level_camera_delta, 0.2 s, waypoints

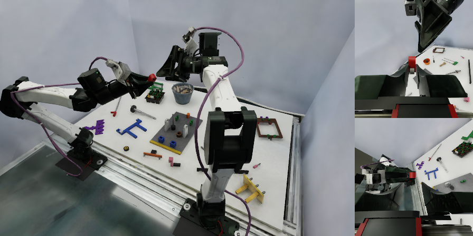R -52 309 639, -84 20 51, 51 60 62, 54. L -116 341 651, 87 -26 42, 49 39 -78, 20. Camera 692, -1 63 77, 100 1 0

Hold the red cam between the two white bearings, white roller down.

R494501492498499500501 L502494496501502498480
